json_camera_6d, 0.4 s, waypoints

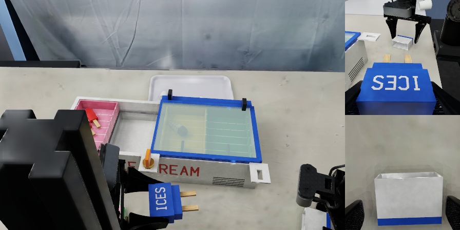R 294 216 600, -14 71 69, 34 -62 71, 83. L -24 153 528, 96 14 26, 10 68 -72, 63. Camera 592, 0 -75 -66
{"right": {"position": [0.294, 0.216, 0.600], "rotation": [-0.931, -0.329, 0.158, 0.340, -0.620, 0.707], "gripper": 0.083}, "left": {"position": [-0.024, 0.153, 0.528], "rotation": [0.275, -0.717, -0.641, 0.096, 0.684, -0.723], "gripper": 0.063}}

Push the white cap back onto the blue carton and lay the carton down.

{"right": {"position": [0.292, 0.218, 0.607], "rotation": [-0.928, -0.335, 0.159, 0.347, -0.630, 0.695], "gripper": 0.084}, "left": {"position": [-0.024, 0.153, 0.528], "rotation": [0.280, -0.713, -0.643, 0.092, 0.687, -0.721], "gripper": 0.023}}
